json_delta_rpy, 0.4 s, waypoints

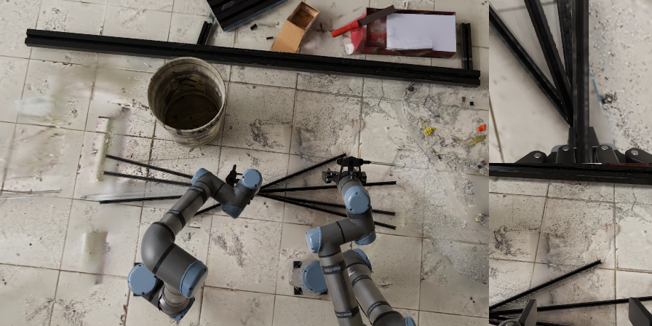R 373 -398 412, 47 -2 -88, -2 -100 1, 87. L 355 -81 58, 0 0 -100, 97 -25 0, 14. Camera -4 -3 2386, 20 -2 -98, -1 -100 2

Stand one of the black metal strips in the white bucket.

{"left": {"position": {"x": 24.5, "y": 71.6, "z": 110.0}, "rotation": {"roll": -1.1, "pitch": -7.2, "yaw": 0.1}, "grip": 0.00}}
